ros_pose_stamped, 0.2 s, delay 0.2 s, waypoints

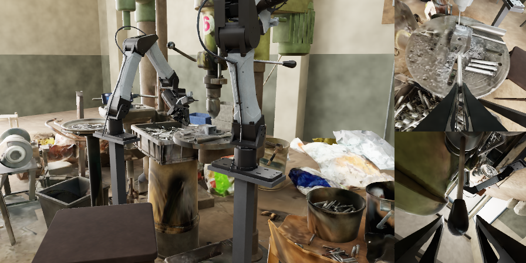R 196 -128 634, 15 97 -20, -75 -2 -66, 58. L 307 197 196, -5 -75 -66, -99 -3 11, 10. Camera -733 -772 486, 73 64 -22, 66 -75 0
right_pose: {position: {x: 0.1956, y: -0.1277, z: 0.6337}, orientation: {x: -0.683, y: 0.365, z: 0.211, w: 0.596}}
right_gripper: {position: 0.0577}
left_pose: {position: {x: 0.3065, y: 0.1973, z: 0.1960}, orientation: {x: 0.670, y: -0.615, z: 0.260, w: 0.323}}
left_gripper: {position: 0.0099}

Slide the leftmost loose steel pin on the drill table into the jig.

right_pose: {position: {x: 0.1961, y: -0.1279, z: 0.6333}, orientation: {x: -0.683, y: 0.365, z: 0.215, w: 0.595}}
right_gripper: {position: 0.0589}
left_pose: {position: {x: 0.3297, y: 0.1865, z: 0.1946}, orientation: {x: 0.579, y: -0.687, z: 0.282, w: 0.337}}
left_gripper: {position: 0.0000}
